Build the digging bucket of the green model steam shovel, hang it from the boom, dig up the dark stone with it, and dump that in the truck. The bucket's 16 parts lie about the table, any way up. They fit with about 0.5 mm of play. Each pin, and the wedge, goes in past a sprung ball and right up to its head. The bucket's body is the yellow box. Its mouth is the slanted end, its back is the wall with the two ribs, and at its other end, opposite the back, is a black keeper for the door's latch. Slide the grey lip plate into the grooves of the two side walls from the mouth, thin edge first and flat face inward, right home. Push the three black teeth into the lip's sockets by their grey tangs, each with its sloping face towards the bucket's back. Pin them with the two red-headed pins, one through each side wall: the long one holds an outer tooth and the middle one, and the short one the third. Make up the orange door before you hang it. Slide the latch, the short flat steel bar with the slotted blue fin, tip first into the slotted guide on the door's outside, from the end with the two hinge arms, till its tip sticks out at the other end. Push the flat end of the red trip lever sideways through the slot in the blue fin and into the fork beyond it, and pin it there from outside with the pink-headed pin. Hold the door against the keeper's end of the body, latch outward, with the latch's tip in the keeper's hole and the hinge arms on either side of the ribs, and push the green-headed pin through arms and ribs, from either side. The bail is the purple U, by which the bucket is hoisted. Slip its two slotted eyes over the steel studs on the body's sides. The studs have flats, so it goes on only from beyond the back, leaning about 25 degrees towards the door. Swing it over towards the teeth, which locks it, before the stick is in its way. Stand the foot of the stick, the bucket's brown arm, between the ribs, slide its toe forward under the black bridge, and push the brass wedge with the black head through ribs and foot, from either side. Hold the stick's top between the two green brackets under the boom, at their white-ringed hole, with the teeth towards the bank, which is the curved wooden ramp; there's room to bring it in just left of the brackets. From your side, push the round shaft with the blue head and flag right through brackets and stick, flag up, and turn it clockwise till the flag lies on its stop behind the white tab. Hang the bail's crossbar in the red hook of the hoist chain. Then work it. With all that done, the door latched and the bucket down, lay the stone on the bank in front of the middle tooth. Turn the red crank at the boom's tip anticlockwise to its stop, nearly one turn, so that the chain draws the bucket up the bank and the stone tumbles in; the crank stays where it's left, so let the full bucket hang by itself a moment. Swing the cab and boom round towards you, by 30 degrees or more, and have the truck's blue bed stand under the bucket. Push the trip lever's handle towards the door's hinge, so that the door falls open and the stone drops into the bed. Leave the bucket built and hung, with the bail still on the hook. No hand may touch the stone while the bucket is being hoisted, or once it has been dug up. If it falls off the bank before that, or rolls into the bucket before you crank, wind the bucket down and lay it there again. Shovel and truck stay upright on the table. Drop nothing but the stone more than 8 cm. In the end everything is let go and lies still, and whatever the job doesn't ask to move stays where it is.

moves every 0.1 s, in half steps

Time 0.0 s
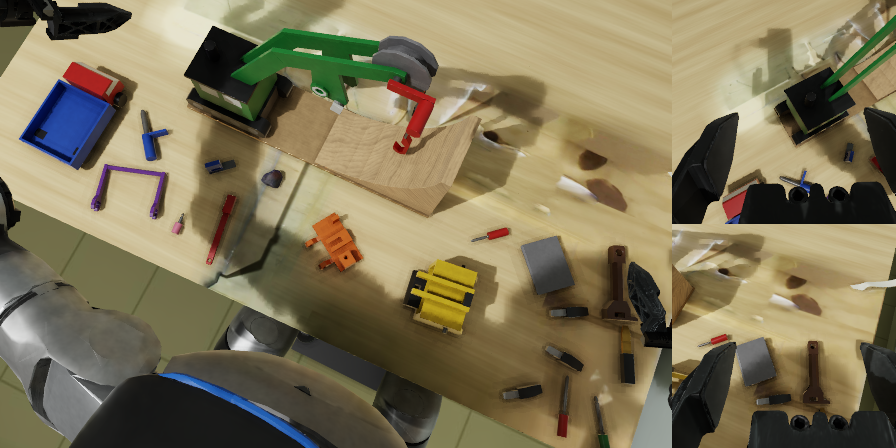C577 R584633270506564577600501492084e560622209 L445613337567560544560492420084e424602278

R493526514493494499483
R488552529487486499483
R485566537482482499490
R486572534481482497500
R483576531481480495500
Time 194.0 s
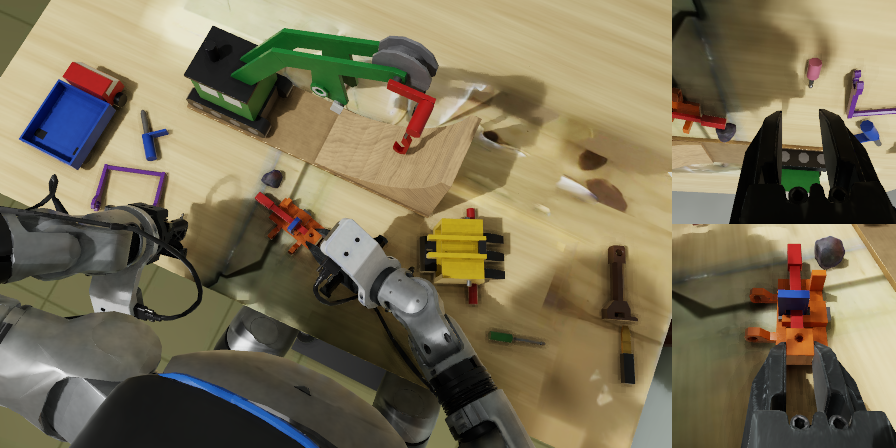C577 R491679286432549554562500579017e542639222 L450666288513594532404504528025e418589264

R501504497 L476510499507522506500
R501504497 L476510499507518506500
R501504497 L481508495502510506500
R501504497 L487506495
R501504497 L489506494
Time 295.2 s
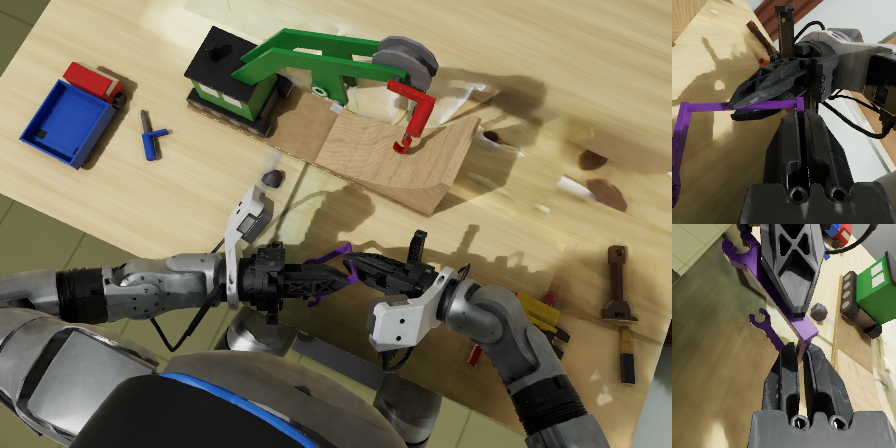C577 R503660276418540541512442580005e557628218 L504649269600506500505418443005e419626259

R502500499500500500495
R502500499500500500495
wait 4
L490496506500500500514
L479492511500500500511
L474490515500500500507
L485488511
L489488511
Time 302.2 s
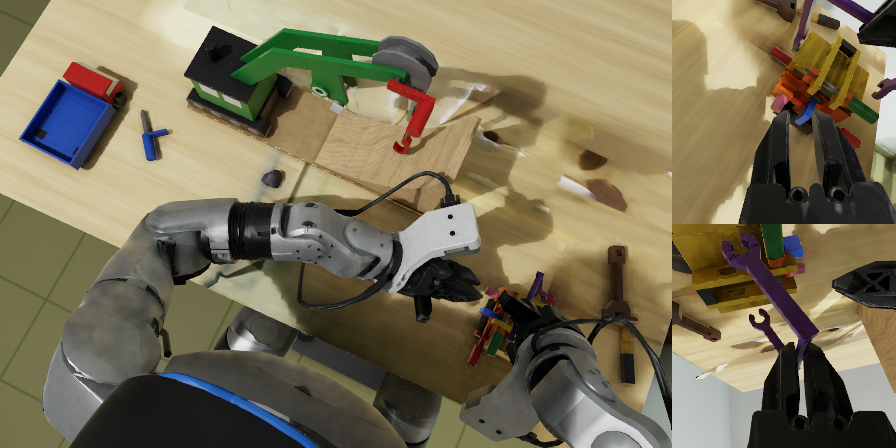C577 R556649263513586550417482552005e565592201 L544659267587545479501455411015e461635279

R512496504 L504496500
R512496504 L504496500
R512496504 L503496501
R512496504 L503496501
R512496504 L503496501
R510498502 L503496501
R507498501 L503496501
R504498500 L503496501
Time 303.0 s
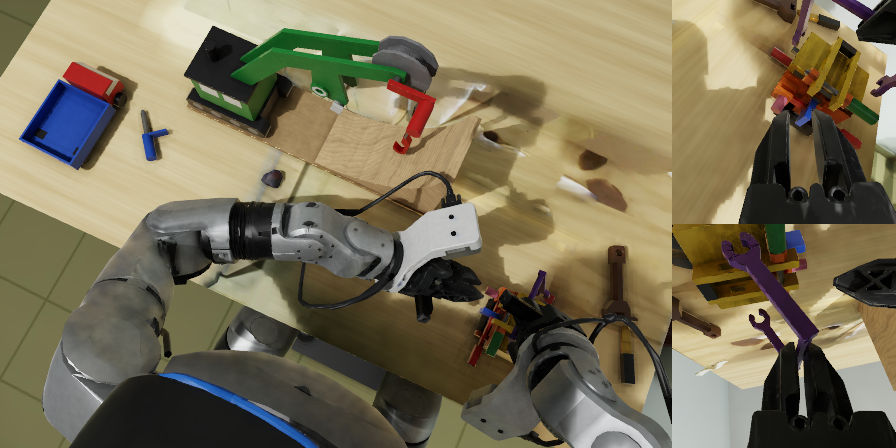C577 R556649263514585551416483552005e565592201 L544659267587545479501456410015e461635279

R504498500
R504500500
R504500500
R504500500
R504500500
R504500500
R504500500
R503500497501500497495
R504502494505498496495
R507504495505498496495
R506506498
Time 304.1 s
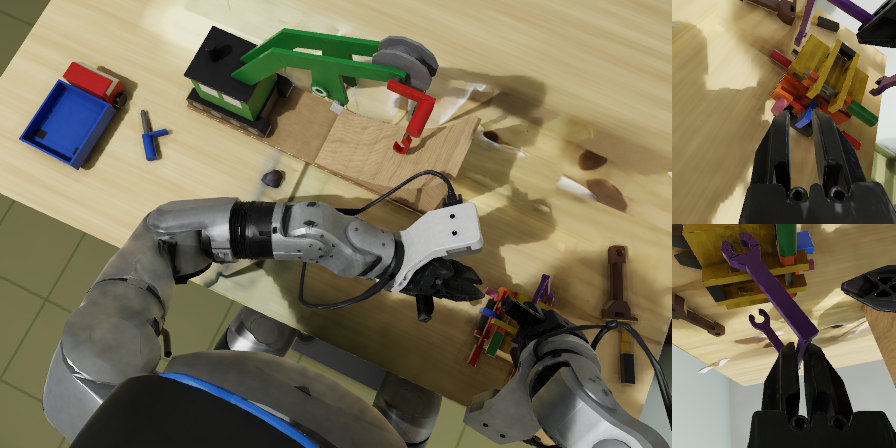C577 R557650262515584552416484551005e564590200 L544659267587545479501456410015e461635279

R504510500
R507514497
R506510500
R506504500
hold
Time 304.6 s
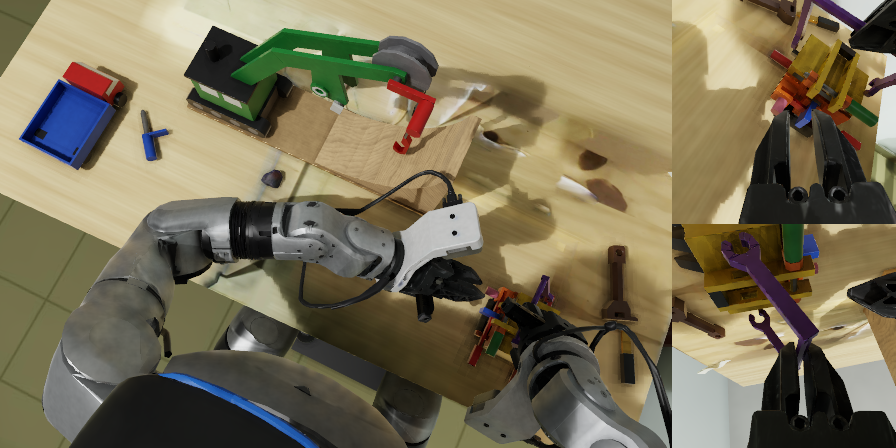C577 R558651262515584552416484551005e564591200 L544659267587545479501456410015e461635279

hold
hold
R500502496
R497502493
R497502493
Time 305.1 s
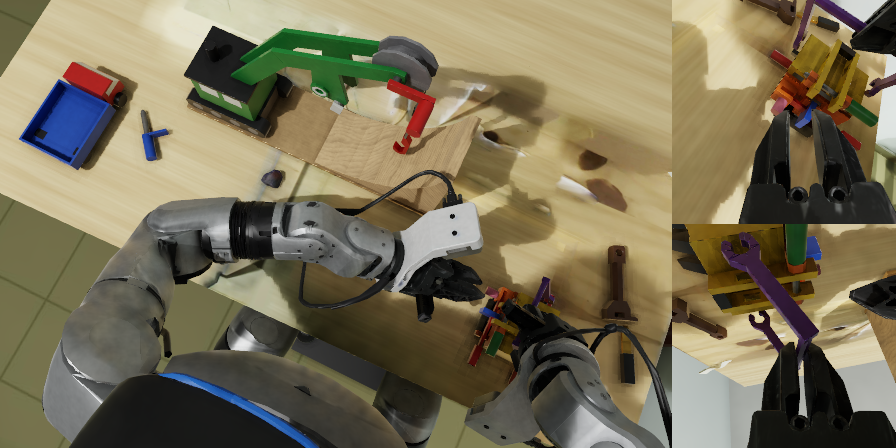C577 R558651261516584552416484551005e564591200 L544659267587545479501456410015e461635279

R495500493
R496500495
hold
R497502497502496499495
R497504493506496498495
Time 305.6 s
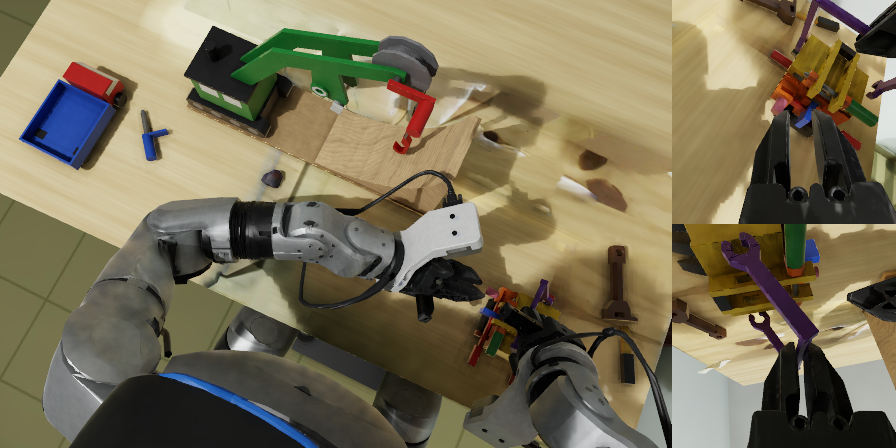C577 R558651261516583553415484550005e564590199 L544659267587545479501456410015e461635279

R496506491507494497495
R496504491509494496495
R494504492508494494495
R494506492508494494495
R495510493507496497495
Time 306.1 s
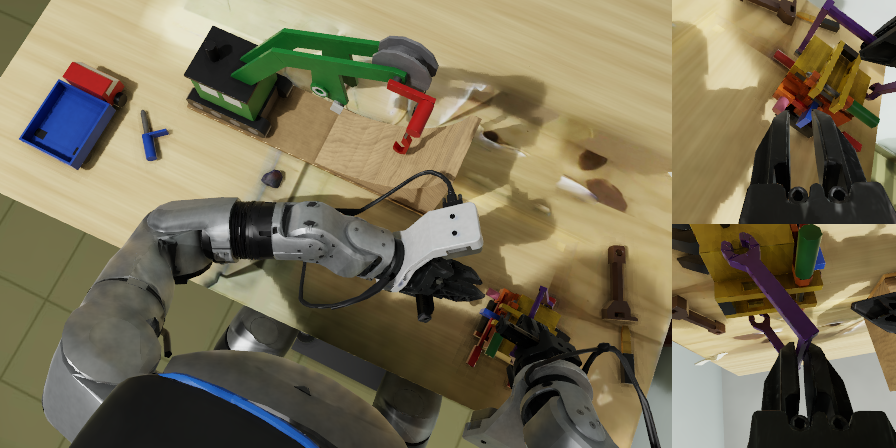C577 R558652259517579559413484547005e563588198 L544659267587545479501456410015e461635279

R500512494
R502512495
R503516497
R505518496
R502516495
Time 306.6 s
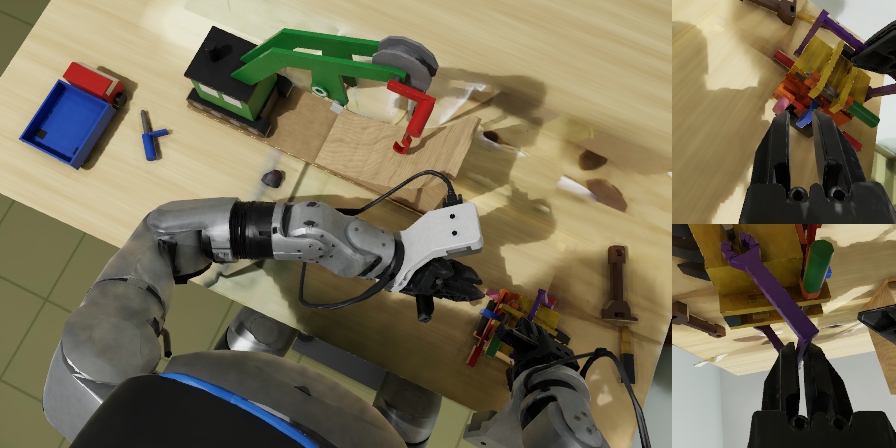C577 R558655258517578560413484546005e563590197 L544659267587545479501456410015e461635279

R504514494
R502516495
R504516494
R506516493
R504516494
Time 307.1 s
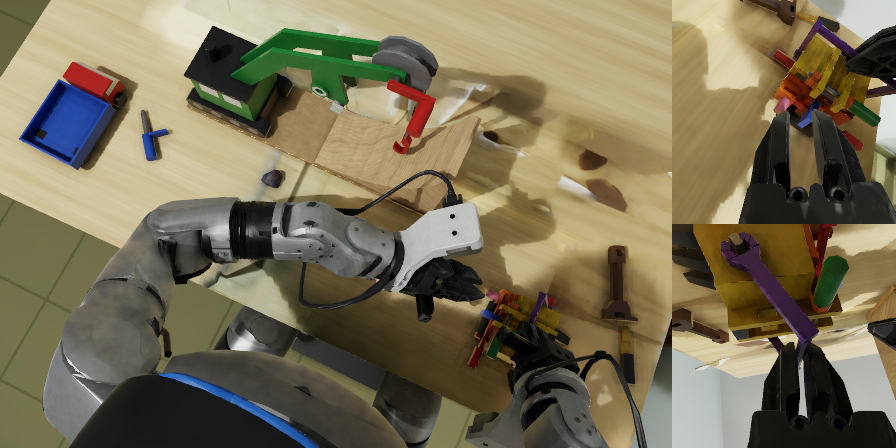C577 R559658258517578560413484546005e563592197 L544659267587545479501456410015e461635279

R504516494
R500510496
R500506496
R498506496
R498506496
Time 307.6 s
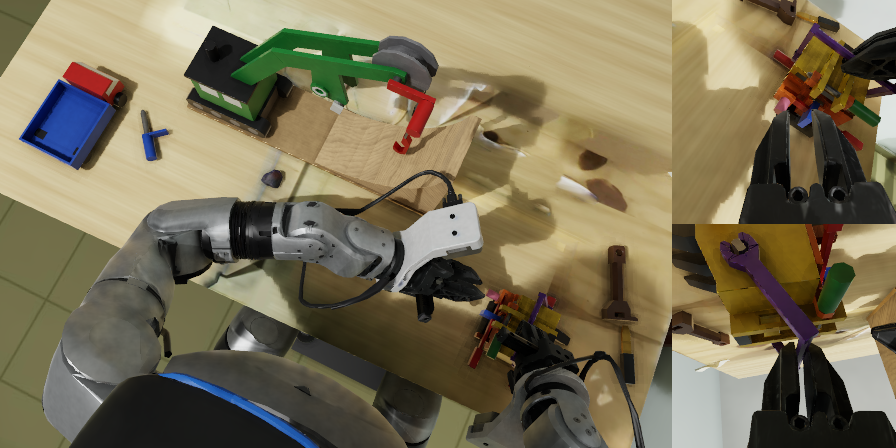C577 R560658258517578560412483545005e563592197 L544659267587545479501456410015e461635279

R498506496
R498506494
R498506494
R498504496
R506500493505500513495
R510496494513500527495
R514492492520502537495
R517492493521502539495
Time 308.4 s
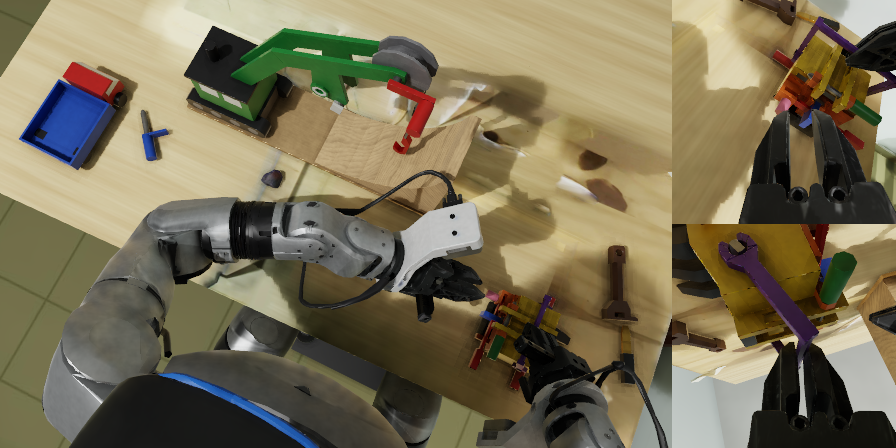C577 R561658257504574567415467542005e562588196 L544659267587545479501456410015e461635279

R518494490521502541495
R520496490521502541495
R520498490519502540495
R519500488519502540495
R516502487520502542495
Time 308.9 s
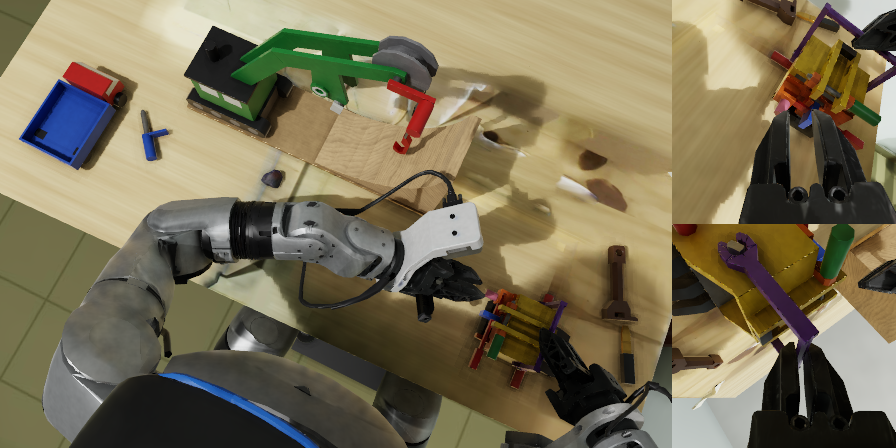C577 R564657256484561578429438534005e562590196 L544659267587545479501456410015e461635279

R516504487520502542495
R518506486517502541495
R520508485517502541495
R512508486510502528495
R511508485508500525495
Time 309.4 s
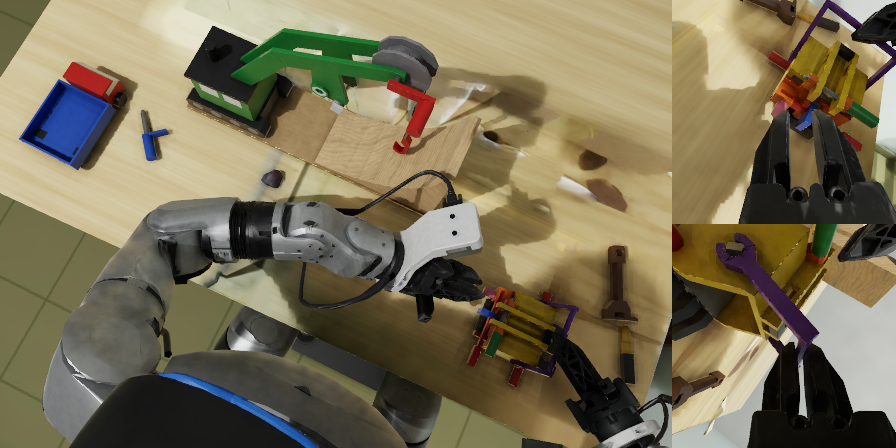C577 R566658255470542586450417523005e563599195 L544659267587545479501456410015e461635279

R512508486508500525495
R511510489508500525495
R512510486508500525495
R514512486512500528495
R512512486510500524495
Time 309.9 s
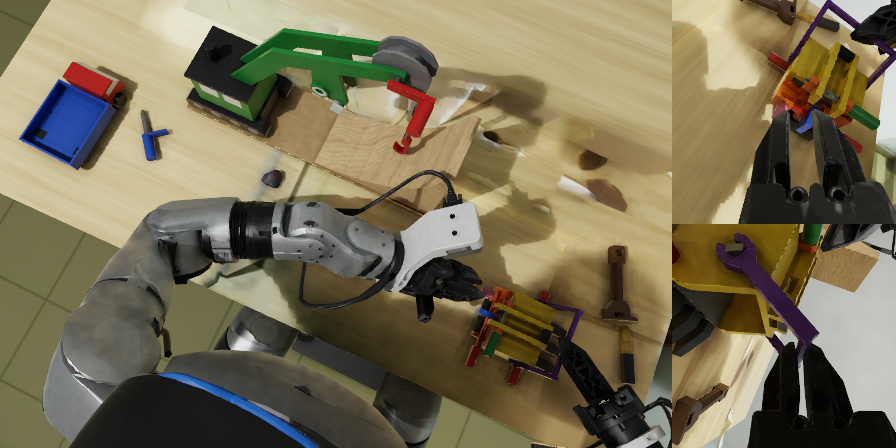C577 R568658254462525589467406513005e563608198 L544659267587545479501456410015e461635279

R510510487502502514495
R505508487
R502506490
R503506492
R503506492
R503506492
R501506493
R501506493
R501506493
R501506493
R501506493
R501506493
R501506493
R502506495
R502506495
R501506493
R502506495
R502506495
R502506495
R502506495
R502506495
R502506495
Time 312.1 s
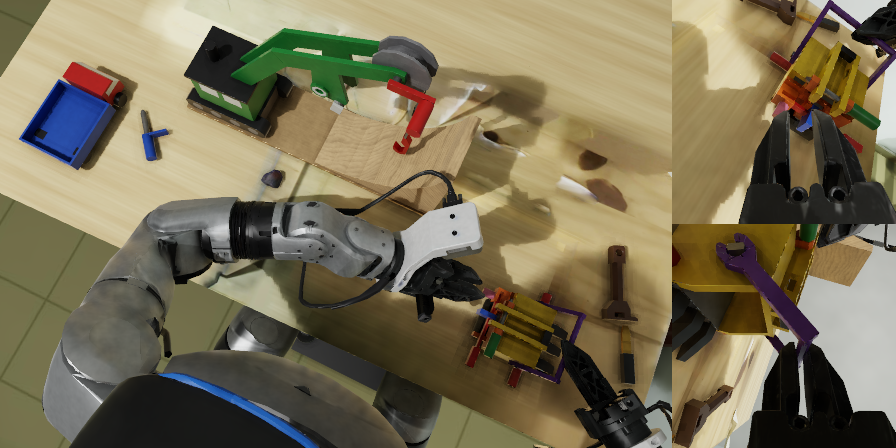C577 R569659253462523590471405512005e563610199 L544659267587545479501456410015e461635279

R502504495
R502504495
R500504496
R502504495497500499527
R503504492497500499527
R504496490499500498519
R504488490
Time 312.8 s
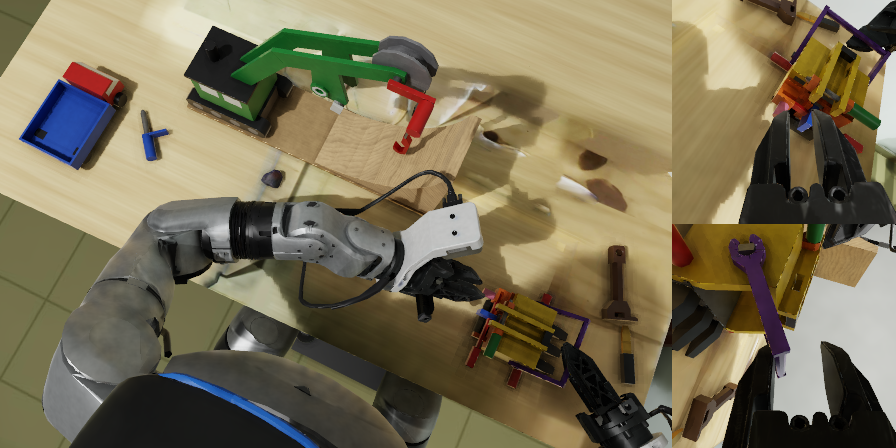C577 R569660251462526589470406514030e563610199 L544659267587545479501456410015e461635279

R505470487
R508454488505500502500
R514456498500510511500
R519468509495520519500
R523488519487528527500
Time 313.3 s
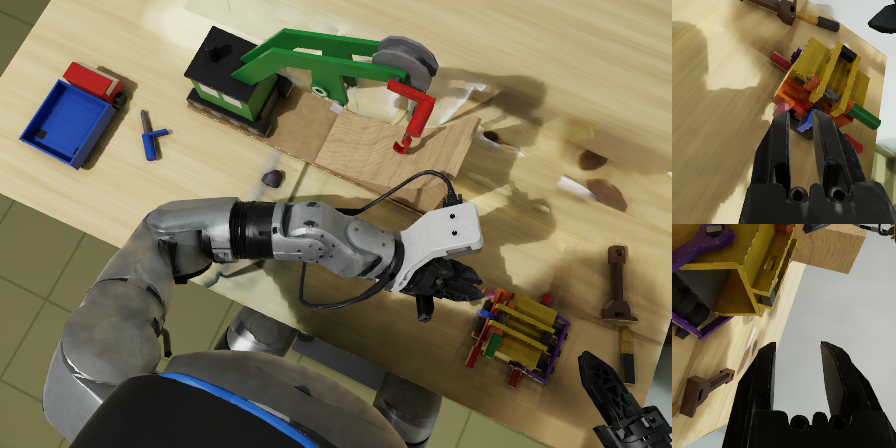C577 R572654250466527590476405519030e563604197 L544659267587545479501456410015e461635279

R523500525486532528500
R524506527484534528500
R525506529486534528500
R524504531486534528500
R524504531486534528500
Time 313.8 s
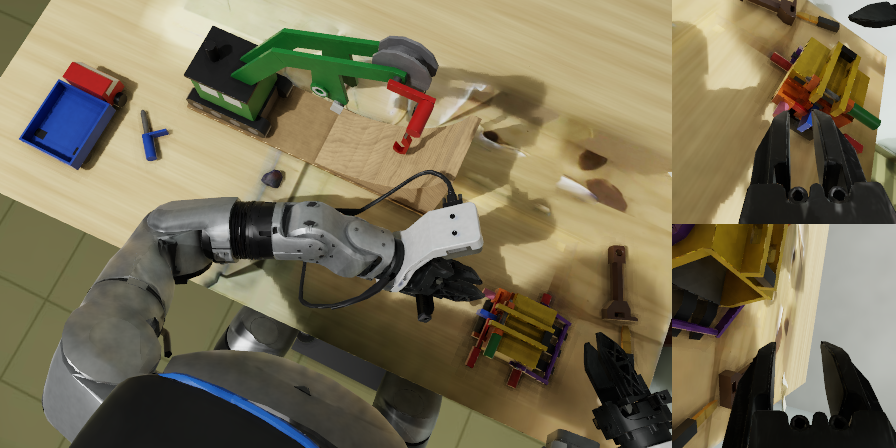C577 R577657253482535592501407536030e563604197 L544659267587545479501456410015e461635279

R524502531486534528500
R524502531486534528500
R524502531486534528500
R525504529486534528500
R525504529486534528500
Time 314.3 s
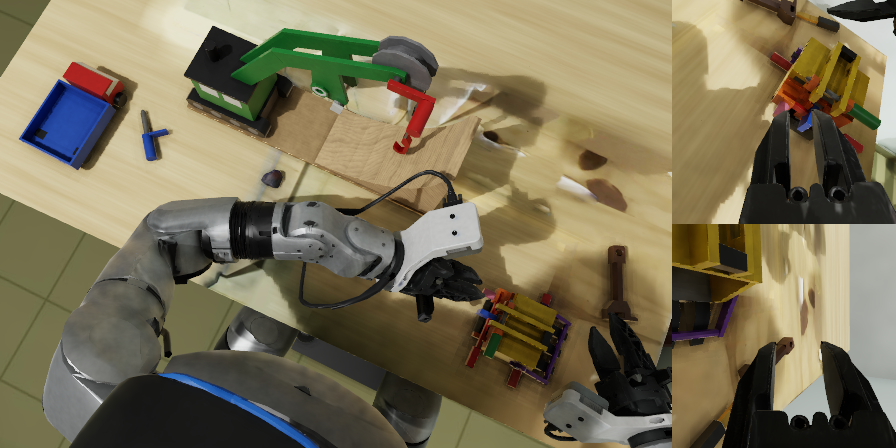C577 R581660258496546589528416545030e564604198 L544659267587545479501456410015e461635279

R526504526486534528500
R525504524485534526500
R524504522485534526500
R524506520483536527500
R523506519484536528500
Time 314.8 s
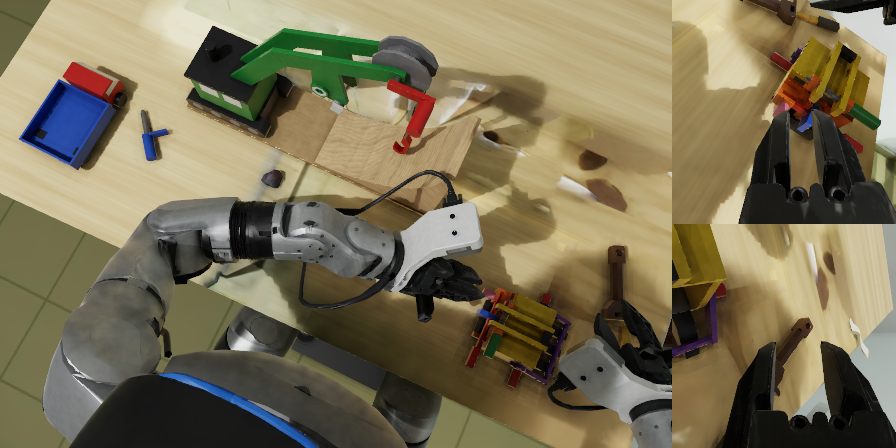C577 R585663261507559581554430546030e564602199 L544659267587545479501456410015e461635279

R523506519484536528500
R520506518483534527500
R520506516483534527500
R519506514483534527500
R519506514485534526500
